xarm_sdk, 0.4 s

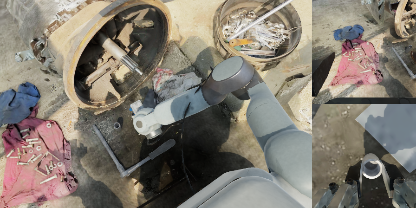R 384 -65 25, 11 -2 -99, -9 -100 1, 27. L 302 446 541, 74 -32 -59, -39 -92 1, 101. Camera 154 35 1343, 22 -15 -96, -56 -83 0
right.set_servo_cartesian([384.5, -65.5, 25.3, 179.6, -6.2, -5.2])
right.set_gripper_position(223)
left.set_servo_cartesian([301.8, 446.3, 541.3, 179.1, -54.2, -22.5])
left.set_gripper_position(850)

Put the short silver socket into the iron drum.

right.set_servo_cartesian([383.1, -80.1, 89.7, 180.0, -6.3, -5.1])
right.set_gripper_position(0)
